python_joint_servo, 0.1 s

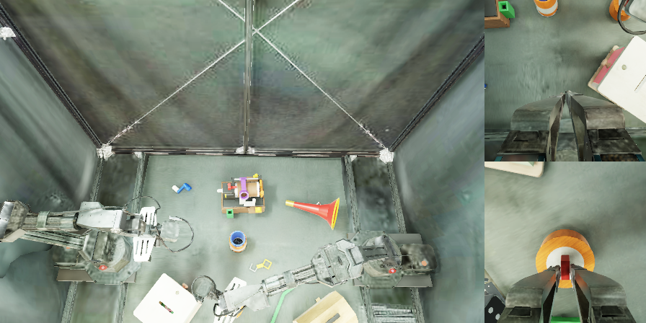R joints 17 40 -27 0 75 42, -167 39 60, -1 2 -100, 91 -40 -1, 10. L joints 0 -41 36 0 76 -1, 1 255 237, -1 -30 -96, -100 0 1, 0. Camera -229 12 1245, 45 0 -89, 2 -100 1
right.servo_j([0.304, 0.704, -0.466, 0.009, 1.309, 0.731])
right.gripper.move(0.010)
left.servo_j([-0.008, -0.711, 0.634, -0.003, 1.327, -0.010])
left.gripper.move(0.000)

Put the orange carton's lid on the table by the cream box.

right.servo_j([0.306, 0.714, -0.451, 0.008, 1.307, 0.733])
right.gripper.move(0.000)
